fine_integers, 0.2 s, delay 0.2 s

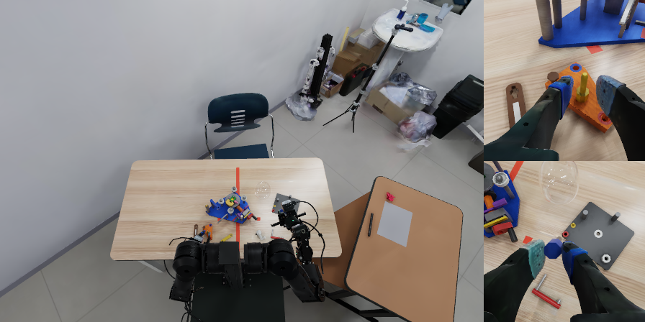R 261 -214 207, 72 26 -64, 33 -94 0, 14. L 208 159 42, 91 -35 -24, -36 -93 0, 22. Camera -172 -30 1359, 53 0 -85, -1 -100 -1
26053,-21369,20678,-26807,-4590,-12575,1378,20776,15870,4193,22666,-4224,17820,2197

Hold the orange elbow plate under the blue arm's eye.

26053,-21357,20690,-26802,-4589,-12580,0,21251,15760,3925,22750,-4216,17715,0
